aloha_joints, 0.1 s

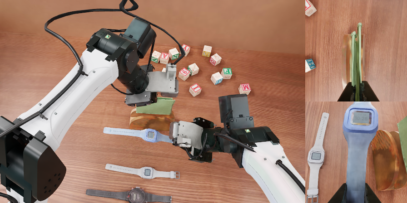R joints 12 86 55 -33 -40 -73, 305 -72 151, 19 70 -69, 97 -2 25, 16. L joints -25 121 118 -72 18 61, 398 6 198, 10 -39 -91, -99 -5 -9, 5. Camera 40 -17 805, 50 3 -87, 10 -99 2
[-0.442, 2.116, 2.064, -1.259, 0.315, 1.066, 0.06, 0.206, 1.507, 0.968, -0.573, -0.707, -1.278, 0.17]

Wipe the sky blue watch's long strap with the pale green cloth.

[-0.446, 2.131, 2.107, -1.268, 0.294, 1.068, 0.00, 0.206, 1.507, 0.968, -0.573, -0.707, -1.278, 0.00]
